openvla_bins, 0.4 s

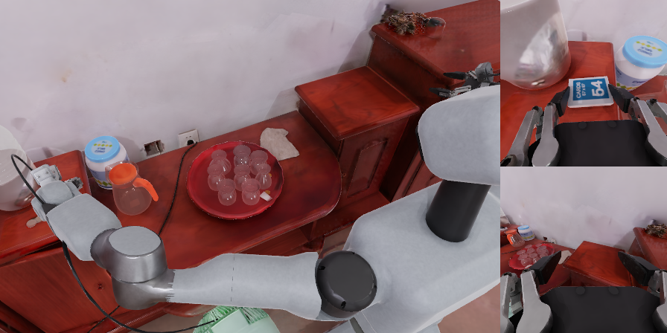R 575 -263 1080, -70 -33 63, 68 -58 45, 100. L -587 71 1090, -44 -1 90, 80 -46 38, 71. Camera 1053, 0 -65 -76

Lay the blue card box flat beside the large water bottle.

128 128 128 128 128 128 255 126 130 131 128 128 128 135
